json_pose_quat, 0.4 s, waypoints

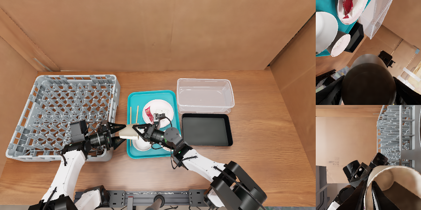R 281 88 225, 38 92 -6, -2 -6 -100, 7. L 272 144 194, 36 -90 -25, 55 -1 83, 64. Camera 54 -15 905, 45 0 -90, -1 -100 -1
{"right": {"position": [0.281, 0.088, 0.225], "rotation": [0.673, -0.713, 0.139, -0.136], "gripper": 0.007}, "left": {"position": [0.272, 0.144, 0.194], "rotation": [0.611, 0.709, 0.350, -0.047], "gripper": 0.064}}

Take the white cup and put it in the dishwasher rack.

{"right": {"position": [0.278, 0.087, 0.227], "rotation": [0.674, -0.714, 0.136, -0.134], "gripper": 0.036}, "left": {"position": [0.270, 0.147, 0.190], "rotation": [0.606, 0.706, 0.365, -0.050], "gripper": 0.023}}
